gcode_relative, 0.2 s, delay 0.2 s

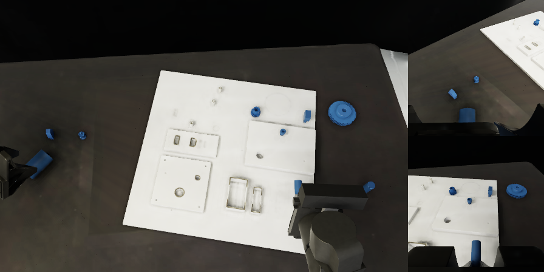R 315 -219 65, 88 -9 -46, -11 -99 -1, 10. L 422 319 80, 62 -58 -52, -67 -74 2, 53. Camera 154 -14 735, 42 -4 -91, -7 -100 1

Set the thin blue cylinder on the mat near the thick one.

T1 G91 G1 X0.8 Y7.2 Z2.0 A-0.1 B0.3 C3.3 S3.3
T2 G91 G1 X-7.2 Y-18.4 Z2.9 A0.2 B-0.2 C-3.5 S53.5
